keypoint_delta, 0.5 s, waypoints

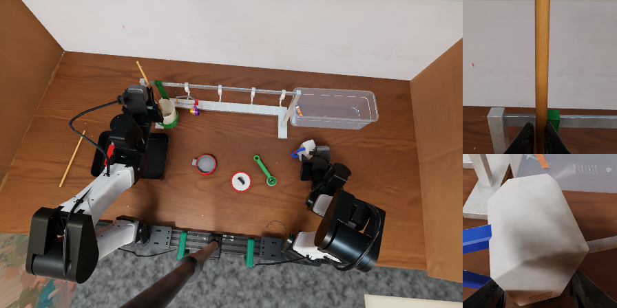R 299 817 287, -3 51 86, 100 -1 4, 42. L -241 601 422, 7 2 100, 100 -2 -7, 6. Camera 871, 1 94 34, 100 -1 0

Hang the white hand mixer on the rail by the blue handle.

R501500500538499502454501499 L494535522493538496506539495
